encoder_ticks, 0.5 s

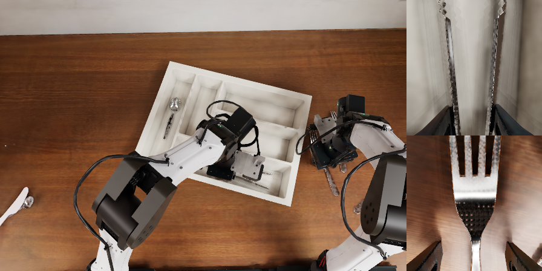R joints -12 107 61 -43 -1 -26, 310 -310 13, 1 1 -100, 24 -97 -1, 51. L joints -43 119 81 -45 7 65, 286 -42 23, -1 -19 -98, -95 30 -4, 33. Camera 32 29 912, 37 0 -93, -2 -100 0
1915,3261,2744,1553,2040,1754,51,1558,3399,2971,1536,2130,2791,33

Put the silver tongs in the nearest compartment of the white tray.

1914,3268,2740,1554,2048,1753,11,1561,3410,2947,1561,2129,2788,46
